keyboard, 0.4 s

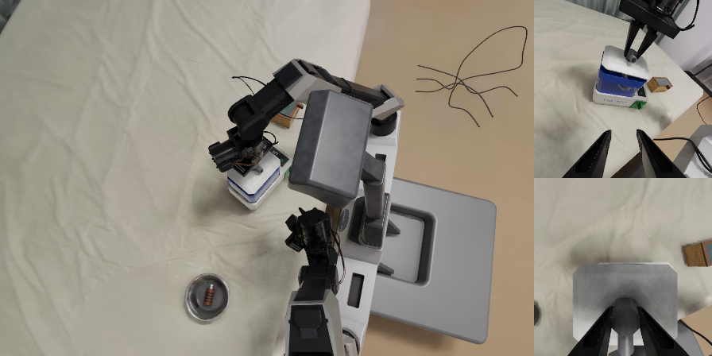R -39 840 295, 0 100 0, 65 0 76, 26. L 82 837 148, -23 75 62, 63 -37 68, 30. Camera 1051, 0 96 29, 100 0 0

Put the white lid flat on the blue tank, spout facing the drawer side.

R> a1 f7 s3 i1 q1 x11 L> x1
